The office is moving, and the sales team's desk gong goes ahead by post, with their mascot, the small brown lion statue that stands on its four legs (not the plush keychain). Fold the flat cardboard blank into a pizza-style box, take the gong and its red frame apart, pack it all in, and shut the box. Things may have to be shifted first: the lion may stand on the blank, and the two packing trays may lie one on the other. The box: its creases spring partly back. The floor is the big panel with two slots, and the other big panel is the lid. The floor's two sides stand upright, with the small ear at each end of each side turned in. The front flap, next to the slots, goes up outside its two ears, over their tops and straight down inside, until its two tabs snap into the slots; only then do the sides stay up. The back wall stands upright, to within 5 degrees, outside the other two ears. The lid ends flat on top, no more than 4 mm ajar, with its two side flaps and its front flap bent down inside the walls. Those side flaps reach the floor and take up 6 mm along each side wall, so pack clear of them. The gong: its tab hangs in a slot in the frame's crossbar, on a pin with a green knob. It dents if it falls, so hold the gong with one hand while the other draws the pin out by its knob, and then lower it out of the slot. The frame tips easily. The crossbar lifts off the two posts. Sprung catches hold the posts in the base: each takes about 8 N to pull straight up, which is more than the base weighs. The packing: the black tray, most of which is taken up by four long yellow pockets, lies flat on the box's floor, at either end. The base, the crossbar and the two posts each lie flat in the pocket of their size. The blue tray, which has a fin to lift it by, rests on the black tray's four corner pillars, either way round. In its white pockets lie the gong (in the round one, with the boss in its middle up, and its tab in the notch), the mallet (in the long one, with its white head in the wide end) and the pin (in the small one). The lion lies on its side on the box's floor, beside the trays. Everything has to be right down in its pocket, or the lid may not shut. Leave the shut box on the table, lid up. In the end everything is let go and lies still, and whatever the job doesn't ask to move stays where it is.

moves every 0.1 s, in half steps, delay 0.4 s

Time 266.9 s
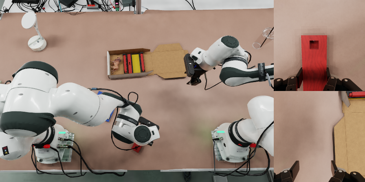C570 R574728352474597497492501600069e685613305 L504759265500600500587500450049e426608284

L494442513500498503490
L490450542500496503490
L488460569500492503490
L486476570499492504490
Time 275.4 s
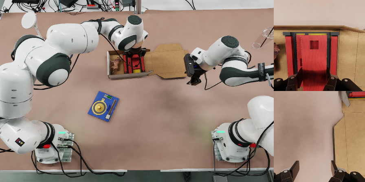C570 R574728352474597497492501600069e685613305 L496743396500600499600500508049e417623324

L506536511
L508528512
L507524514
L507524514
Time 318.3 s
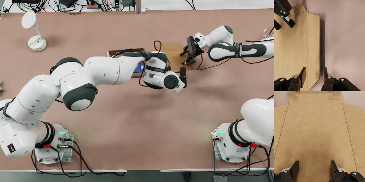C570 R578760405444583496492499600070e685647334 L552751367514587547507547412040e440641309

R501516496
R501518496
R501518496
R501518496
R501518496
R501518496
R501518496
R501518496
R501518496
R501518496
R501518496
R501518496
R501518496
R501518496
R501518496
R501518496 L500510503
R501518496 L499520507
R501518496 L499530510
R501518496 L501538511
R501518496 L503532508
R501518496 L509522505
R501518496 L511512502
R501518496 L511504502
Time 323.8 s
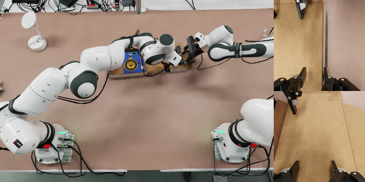C570 R578760405444583497492498600070e685647334 L549753384514599508509506401040e435662324

R501518493 L508498473487502494500
R501518493 L507496477490502494500
R501518493 L506494481490502494500
R501518493 L506494481490502494500
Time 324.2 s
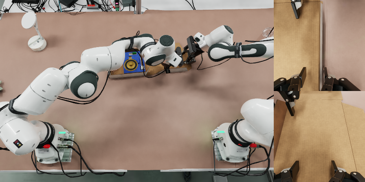C570 R578760405444583497492498600070e685647334 L550755382514599506509505401040e435662323

R501518493 L506494481490502494500
R501518493 L505494486491502495500
R499518492 L499494492494502498500
R501518493 L497494497
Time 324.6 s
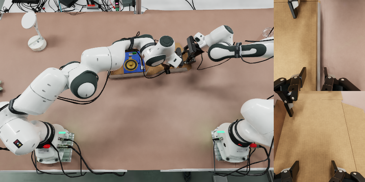C570 R578760405444583497492498600070e685647334 L550755381515599505509504400040e435662324

R501518493 L497494497
R501518493 L498494499
R501518493 L498496499
R501518493
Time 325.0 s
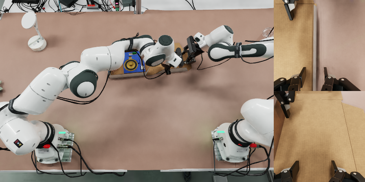C570 R578760405444583497492498600070e685647334 L551755379517599502509500400040e435662324

R501518493
R501518493
R501518493
R501518493
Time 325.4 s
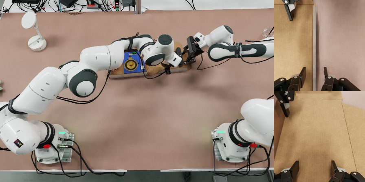C570 R578760405444583497492498600070e685647334 L551754379517598501508500400040e435661324

R501506493 L497502503500500500460
R501496493 L497502503500500500460
R501484496 L499502504500500500461
R501472496 L499502504500500500476
R501472496 L500500503500500500491
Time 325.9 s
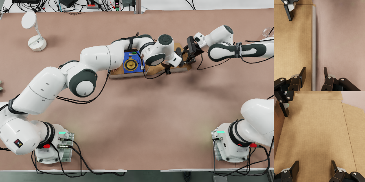C570 R578760405444583497492498600070e685647334 L551754379517599501508500400040e434661324

R501476493
R505480488
R509484487
R509486487
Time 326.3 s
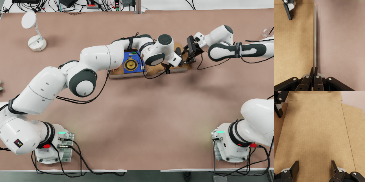C570 R578759406444583497492498600070e685647334 L550754379517599501508499400004e434661325

R509486487
R505468486
R502452486
R498432485494500500500
R496418480494500500500
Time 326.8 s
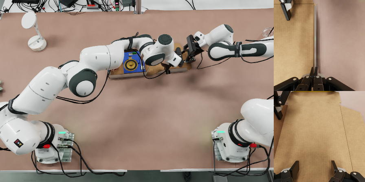C570 R577758406443582497492498600070e685647334 L550754379517599501508499400004e434661325

R497430492490500496500
R499448504488500489500
R499470534482500481500
R496482565479500476500
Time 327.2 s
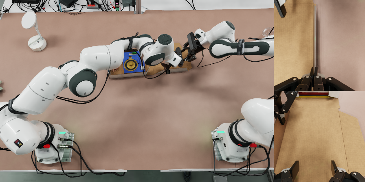C570 R576752407443582496491498600070e686646333 L550754379517598501508499400004e434661325

R486488592477500472500
R477486608475500470500
R475490598478500473500
R474492600479502476500
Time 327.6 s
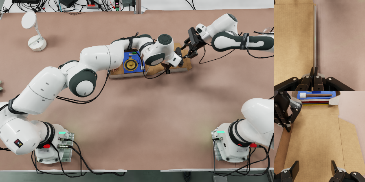C570 R576744408445583491489504599070e685644333 L550754379517598501508499400004e434661325

R477494599479502476500
R484498579482502481500
R482504572482504487500
R477510565482504490500
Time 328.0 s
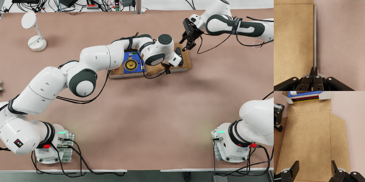C570 R575742420456588480488516598070e671644342 L550754379517599501508499400004e434661325

R481524555484504494500
R478534550489504498500
R477544538492502503500
R482546527495500506500
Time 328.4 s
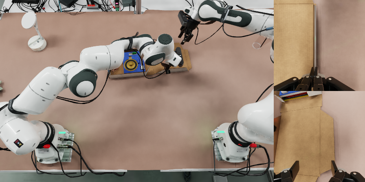C570 R574739431467591473490525596070e655647349 L550754379517599501508499400004e435661324

R486542519496500505500
R490530515
R491524513
R489522512
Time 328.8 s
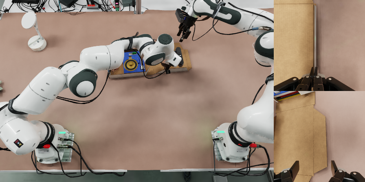C570 R573742436471590469492530595070e644654352 L550754379517599501508499400004e435661324

R489524512
R489526512
R489528509
R489524509
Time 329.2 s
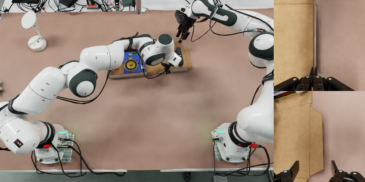C570 R573746438469590468493532595070e642659353 L550754379517599501508499400004e435661324

R491518508
R491514508
R492510509
R492510509
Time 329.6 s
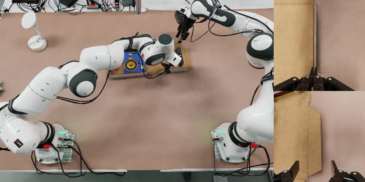C570 R572748438469589468493532595070e640660354 L550754379517599501508499400004e435661324

R491510508
R490510505
R492508503
R496504502
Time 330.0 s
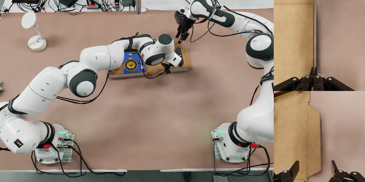C570 R572749438469589467493532595070e640661354 L550754379517599501508499400004e435661324

hold
R503496500
R501494498
R500496497
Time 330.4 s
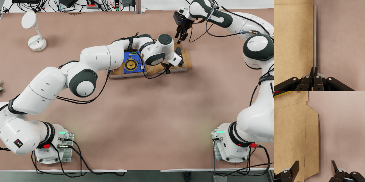C570 R571751439470590468492531595070e638662354 L550754379517599501508499400004e435661324

R501496496
R501498496
R503498497
R503498497
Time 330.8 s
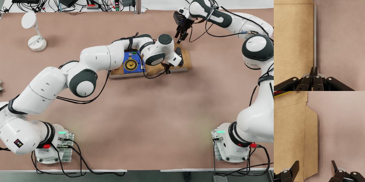C570 R571751440469589468492531595070e637663354 L550754379517599501508499400004e435661324

R503498497
R501506493500500500470
R501514490500500500470
R501522487500500500470
R499528486500500500486
R495532488
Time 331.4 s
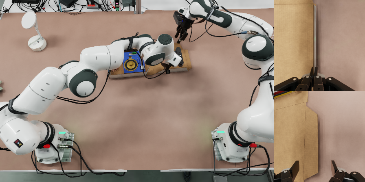C570 R571751440469589468492531595070e637663354 L550754379517599501508499400004e435661324

R492534491
R491528495
R493520499
R496514502
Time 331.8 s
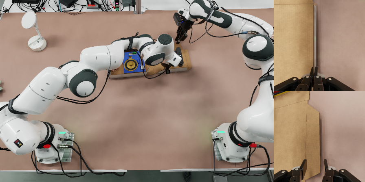C570 R572752438469589466491533594040e638663354 L550754379517599501508499400004e435661324

R496510505
R497508495
R496508486
R500508476
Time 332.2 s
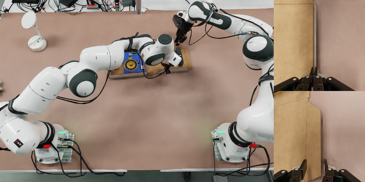C570 R571755436470589466491533594040e639663354 L550754379517599501508499400004e435661324

R504500469
R504488471
R505478476
R506474478502500494500
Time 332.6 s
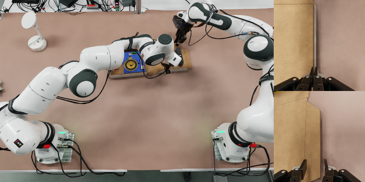C570 R571757436468589466491532594040e640663354 L550754379517599501508499400004e435661324

R506472478502500494500
R505474473505500494500
R505474470511502494500
R506474466515502495500
